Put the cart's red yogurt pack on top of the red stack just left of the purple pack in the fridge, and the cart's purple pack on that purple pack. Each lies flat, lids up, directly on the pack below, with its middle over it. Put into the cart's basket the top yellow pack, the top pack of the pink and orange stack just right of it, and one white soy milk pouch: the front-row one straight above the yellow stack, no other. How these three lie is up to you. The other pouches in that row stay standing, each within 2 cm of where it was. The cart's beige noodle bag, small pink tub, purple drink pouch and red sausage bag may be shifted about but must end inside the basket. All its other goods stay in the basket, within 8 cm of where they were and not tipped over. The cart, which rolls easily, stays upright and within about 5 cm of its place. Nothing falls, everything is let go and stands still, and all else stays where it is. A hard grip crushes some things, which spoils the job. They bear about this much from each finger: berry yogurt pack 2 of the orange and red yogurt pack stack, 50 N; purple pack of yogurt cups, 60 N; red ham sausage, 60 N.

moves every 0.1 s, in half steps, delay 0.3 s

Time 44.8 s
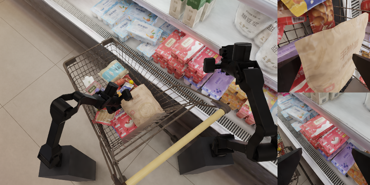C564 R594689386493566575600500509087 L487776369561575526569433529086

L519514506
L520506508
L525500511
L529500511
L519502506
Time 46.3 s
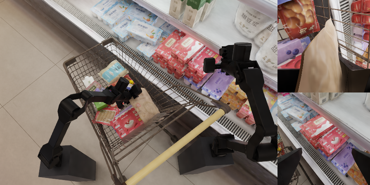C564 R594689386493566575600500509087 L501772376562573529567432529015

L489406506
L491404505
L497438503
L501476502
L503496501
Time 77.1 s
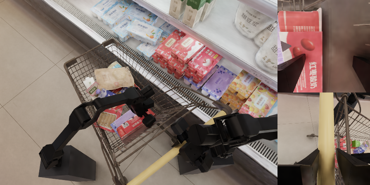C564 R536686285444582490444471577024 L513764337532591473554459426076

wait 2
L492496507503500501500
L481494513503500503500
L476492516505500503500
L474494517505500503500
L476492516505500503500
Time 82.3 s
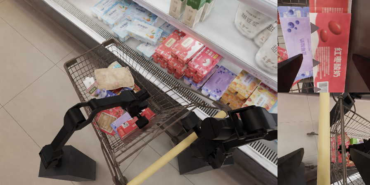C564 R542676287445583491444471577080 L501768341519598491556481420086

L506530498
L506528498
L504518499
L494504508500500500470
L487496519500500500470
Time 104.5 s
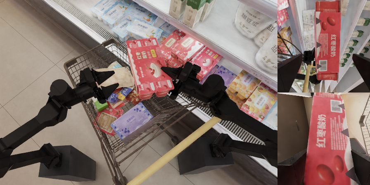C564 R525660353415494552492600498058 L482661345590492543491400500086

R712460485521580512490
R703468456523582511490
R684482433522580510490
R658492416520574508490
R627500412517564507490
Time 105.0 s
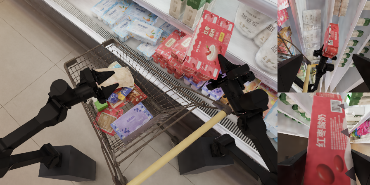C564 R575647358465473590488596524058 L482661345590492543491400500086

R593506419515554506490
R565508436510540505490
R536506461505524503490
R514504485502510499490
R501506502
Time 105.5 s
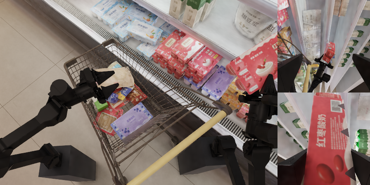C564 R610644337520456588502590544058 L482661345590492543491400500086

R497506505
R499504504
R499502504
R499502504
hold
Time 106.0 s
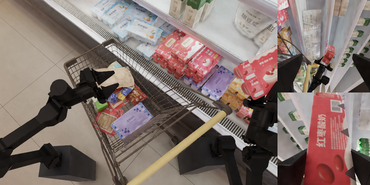C564 R613644333527454585505588546058 L482661345590492543491400500086

hold
hold
hold
hold
hold
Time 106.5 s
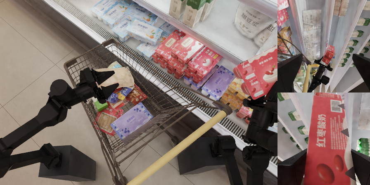C564 R613644334527454585505589546058 L482661345590492543491400500086

hold
R497508509497498499490
R489528537488496496490
R481560576475490494490
R478594604463484491490
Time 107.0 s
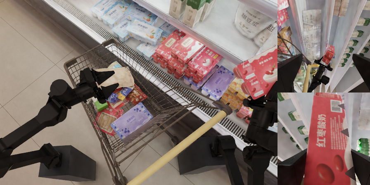C564 R613644334527454585505589546058 L482661345590492543491400500086

R479626614456480494490
R483652609449478500490
R490666592447478507490
R497672568450478514490
R497662543456478519490
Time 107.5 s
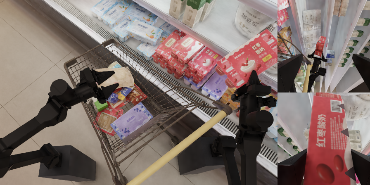C564 R608667356513480597506598519058 L482661345590492543491400500086

R497638522462482519490
R495602510472488518490
R494560502485492511490
R497522499495496504490
hold
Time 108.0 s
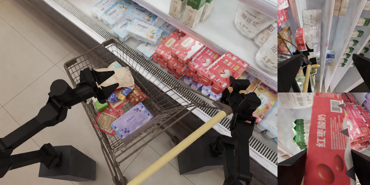C564 R607707368497521598492597478058 L482661345590492543491400500086

R498496501
R499496503
R498496501
hold
hold
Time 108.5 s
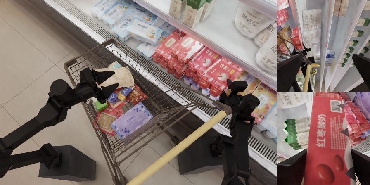C564 R607712368493526596488596474058 L482661345590492543491400500086

hold
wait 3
R494504508
R485518524496496499490
R470534542491492499490
R456548550491488497490
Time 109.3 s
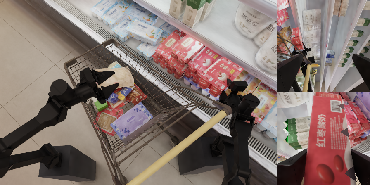C564 R607712368493525597489596474058 L482661345590492543491400500086

R445554550492488494490
R445552539492488494490
R463536521494492496490
R485516507
R499504503
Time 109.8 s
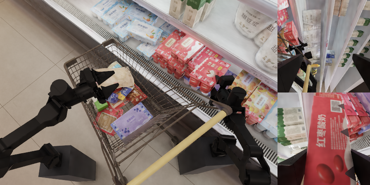C564 R597721378486532594495594467058 L482661345590492543491400500086

hold
hold
hold
hold
hold
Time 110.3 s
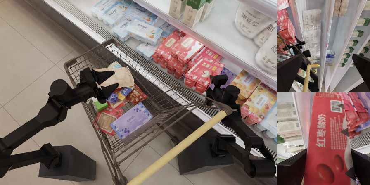C564 R594725380485534593497594465058 L482661345590492543491400500086

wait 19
R503506509503502503490
R506516517506502504490
R505518522510502505490
R506516523510502505490
R506518523508502506490
R505518522508502506490
R503514516508502504490
R506510517505502503490
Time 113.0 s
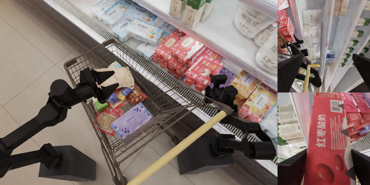C564 R595728385485527595494596471058 L482661345590492543491400500086

R509510522505502503490
R511512526506502504490
R511510526506500504490
R511510526505500503490
R511510526505500503490
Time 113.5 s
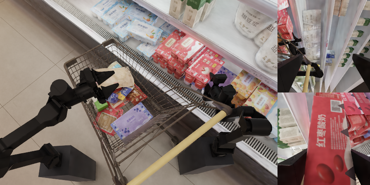C564 R597732390487522597490597477058 L482661345590492543491400500086

R509510520505502503490
R508506518
R515506520504500499490
R518508523
R518506523504500499490
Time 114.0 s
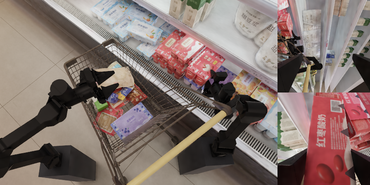C564 R599735396487517598488597481058 L482661345590492543491400500086

R516506522503500497490
R516508522503500497490
R514506518
R514506518503500497490
R517504520505500496490
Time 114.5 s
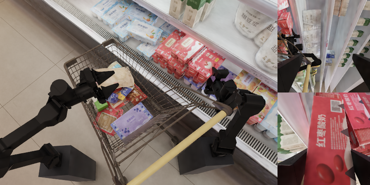C564 R603737402487515598489598484058 L482661345590492543491400500086

R520508521504500494490
R518508522504500494490
R518508522506500494490
R518508522505500496490
R514506518503498497490
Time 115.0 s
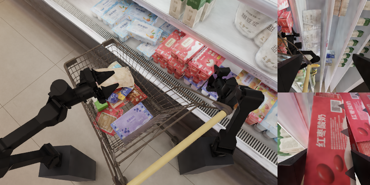C564 R608738407488512599492599487058 L482661345590492543491400500086

R514506516503500495490
R511506515504500492490
R511506515503500495490
R513504513503500495490
R510504511
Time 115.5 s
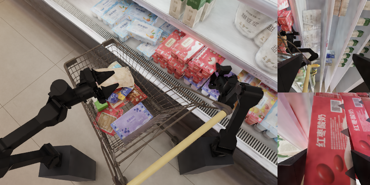C564 R612740412488509599496599490058 L482661345590492543491400500086

R509504510501500496490
R508502510
R508502510501500496490
R507504508
R506504506501500497490
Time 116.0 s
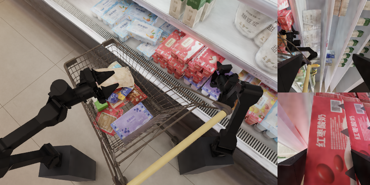C564 R614742415488508599500600492058 L482661345590492543491400500086

R506502506503500497490
R504502507
R506502506
R504502507501498497490
R504502505
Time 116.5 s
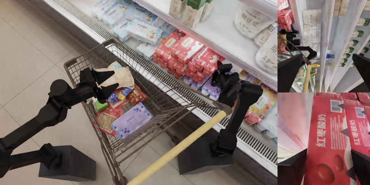C564 R616743417488507599502600493058 L482661345590492543491400500086

R501506504
R501506502499500498490
R500508500
R499510498497500499490
R499510498
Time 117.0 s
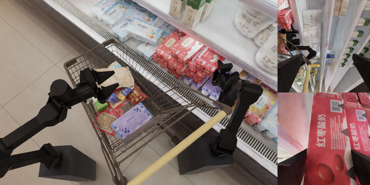C564 R617743418488506599504600494058 L482661345590492543491400500086

R500508500
R500506500
R499506498
R499506498
R499506498
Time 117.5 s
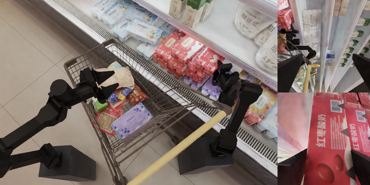C564 R617744419488506599505600495058 L482661345590492543491400500086

R499504498
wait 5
R499506498497500499525
R499512496496500499525
R499520498494502502523
R502524499492502503500
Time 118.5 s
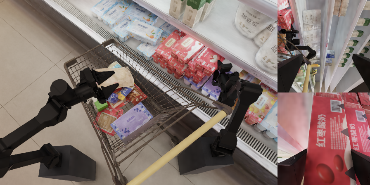C564 R617744418488506599506600495059 L482661345590492543491400500086

R503518489491502503500
R504508475491502503500
R505504469489504504500
R505504469489506504500
R503502478492504503500
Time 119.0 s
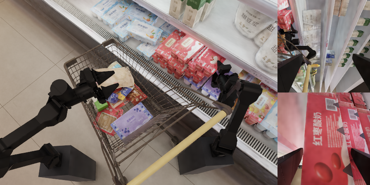C564 R617747417489511599504599489083 L482661345590492543491400500086

R503504478492504501500
R504502473490504501500
R505504471489504504500
R505502471491506503500
R503502478492504503500
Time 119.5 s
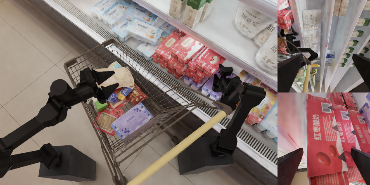C564 R618747410491518598501598482083 L482661345590492543491400500086

R510502499500502500460
R514502518505502496460
R516502524509502495460
R516504524509502497464
R516502524509502497486
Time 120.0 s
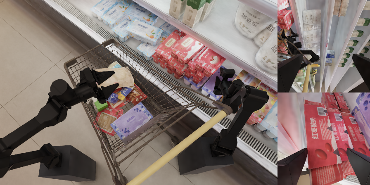C564 R619746406494522597500597477057 L482661345590492543491400500086

R517502526509502497494
R513502519505502496506
R507504508
R503504501
R494504508
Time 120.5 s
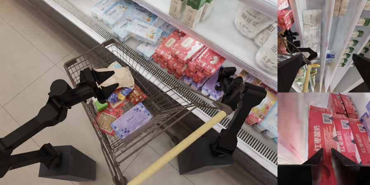C564 R623746413496514599503599486010 L482661345590492543491400500086

R489502518
R487502523
R489502523
R487504523
R485502524
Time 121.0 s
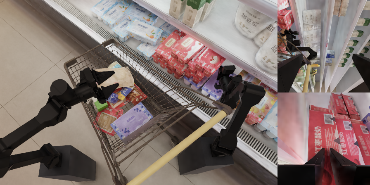C564 R623746415498514599503599486008 L482661345590492543491400500086

R485502524
R486504521
R492500507
R493498492
R498498482
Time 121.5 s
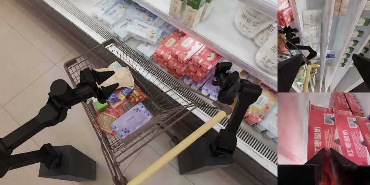C564 R620746421498514599504599486009 L482661345590492543491400500086

R502498480
R502498480
R503500482
R505498484
R504498486
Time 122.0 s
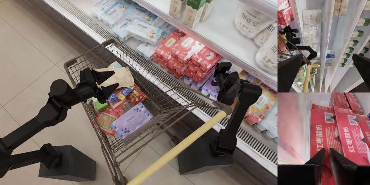C564 R619745419498514599504599486009 L482661345590492543491400500086

R502500487
R501500489
R503500489
R503502489
R501500491
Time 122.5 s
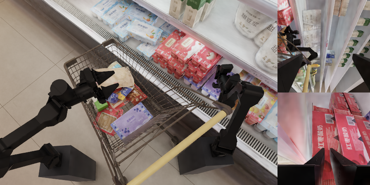C564 R619744415498514599503599486009 L482661345590492543491400500086

R501500491
R501502491
R501502489
R501500491
R501500491
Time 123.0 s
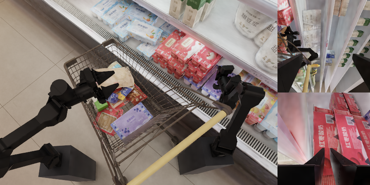C564 R620744413498514599503599486009 L482661345590492543491400500086

R503500491
R503500489
R499502492
hold
hold
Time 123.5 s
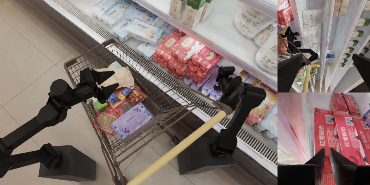C564 R620743411498514599503599486009 L482661345590492543491400500086

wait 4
R504504499
R508506499498502494500
R516510497495506485500
R524514496492510475500
R534518493488514470500
R539522489484514465500
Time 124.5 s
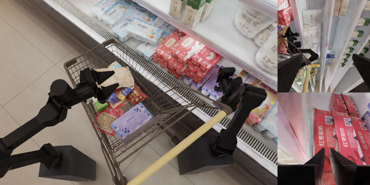C564 R621744410498515599506599485009 L482661345590492543491400500086

R544524486481514460500
R547524482475514456500
R550528479472512454500
R551530475469512451500
R549528471467510450500
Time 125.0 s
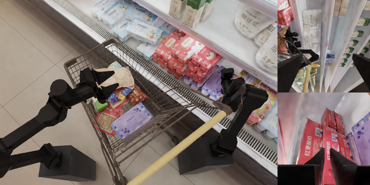C564 R630749407514526595532590471009 L482661345590492543491400500086

R548526465463508451500
R546526462460506454500
R544526460460504456500
R540522462459504459500
R534518463461502464500
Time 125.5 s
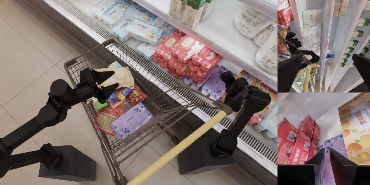C564 R642756399535542584561557446009 L482661345590492543491400500086

R530516465464500468500
R527512468470500472500
R521510474474500479500
R514508479480500485500
R508504487489498491500
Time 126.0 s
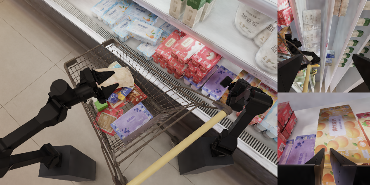C564 R652760390551553568573515434009 L482661345590492543491400500086

R504500494494500496500
hold
hold
hold
hold
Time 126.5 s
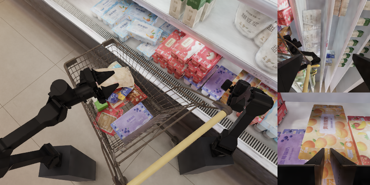C564 R654762386556556562575499433009 L482661345590492543491400500086

R509502510502500499538
R518506515504502499538
R523506520504502499523
R521508520501502497500
R521510520501502497500
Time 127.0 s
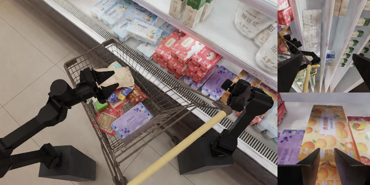C564 R655762387556555562574499433034 L482661345590492543491400500086

R521510518
R521508518503502497500
R515516514501502497514
R509524510501502497514
R509528508500502500505
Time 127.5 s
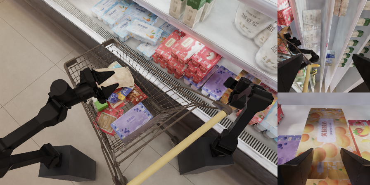C564 R661764392558553562573500431047 L482661345590492543491400500086

R509528508
R511526509501500497500
R508530506
R495524491
R482518478495502504500
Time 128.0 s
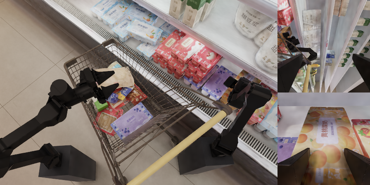C564 R664768395560550563572500431059 L482661345590492543491400500086

R475518470494502506500
R473518469492500507500
R474518466491500505500
R473516469493500504500
R478516471493500504500
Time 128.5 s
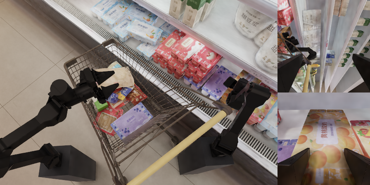C564 R663768394562547563571501430059 L482661345590492543491400500086

R477518470493500504500
R475518470493500504500
R472518467493502504500
R472518467491502505500
R472518467491500505500
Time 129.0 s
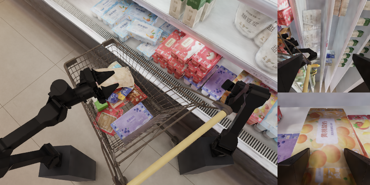C564 R659768389561548562571501430059 L482661345590492543491400500086

R474516466493500504500
R477516470493500504500
R484494478493500504500
R491468486495500504500
R488444483495500504500
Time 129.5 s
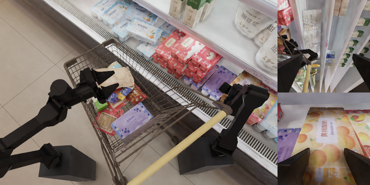C564 R654768384561550561570501429059 L482661345590492543491400500086

R484426484
R489452491
R496486495
hold
hold
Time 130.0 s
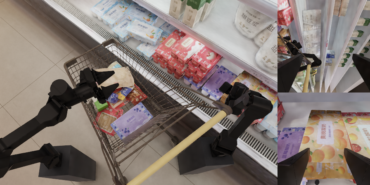C564 R650759379559556559571500429059 L482661345590492543491400500086

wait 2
R506506506
R514510516
R520512521
R518514522
R516516518
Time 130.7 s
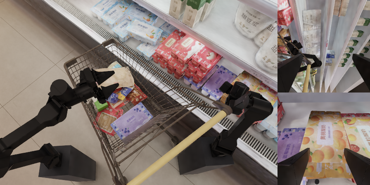C564 R651758380559556558570500429059 L482661345590492543491400500086

R519514519
R519514519
R513508515
R509516508
R508524506499502498500
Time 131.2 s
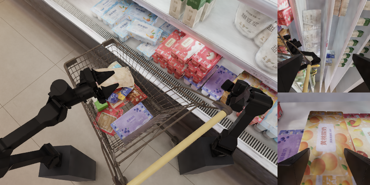C564 R655762385559556558570500429059 L482661345590492543491400500086

R507528508
R508528510
R509528510
R509528508
R506524506
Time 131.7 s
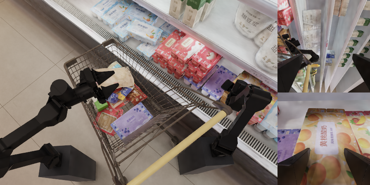C564 R657767387560556558570500428059 L482661345590492543491400500086

R492520490
R482516477
R477516470
R474516466495498504500
R476516466495498504500
